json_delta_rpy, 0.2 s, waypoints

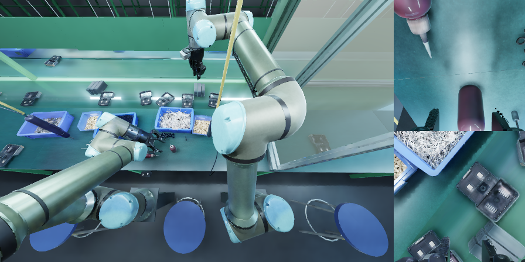R 697 13 269, 1 -1 -100, 80 60 0, 34. L 302 216 87, -11 -63 -77, 99 -14 -2, 54. Camera 75 4 756, 45 1 -89, 1 -100 0

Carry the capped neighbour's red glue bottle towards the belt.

{"right": {"position": {"x": 0.3, "y": 0.0, "z": 1.0}, "rotation": {"roll": 0.0, "pitch": 0.4, "yaw": -0.3}, "grip": 0.38}, "left": {"position": {"x": -15.4, "y": 34.8, "z": -5.0}, "rotation": {"roll": 30.3, "pitch": -2.9, "yaw": 2.3}}}
